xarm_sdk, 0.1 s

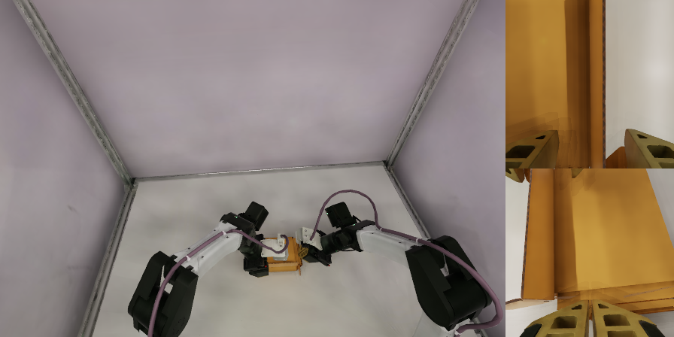R 327 -95 61, 7 72 -69, 99 -12 -2, 0. L 303 30 69, -5 -35 -93, -100 4 4, 41. Camera -41 63 884, 68 -2 -73, -7 -100 -3
right.set_servo_cartesian([326.6, -94.9, 60.8, -178.6, -46.7, 82.3])
right.set_gripper_position(0)
left.set_servo_cartesian([302.9, 30.4, 69.4, 177.7, -20.7, -91.3])
left.set_gripper_position(372)

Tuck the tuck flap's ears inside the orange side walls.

right.set_servo_cartesian([328.8, -94.0, 49.1, -178.7, -46.7, 82.4])
left.set_servo_cartesian([303.8, 46.1, 69.4, 179.4, -21.7, -91.9])
left.set_gripper_position(362)
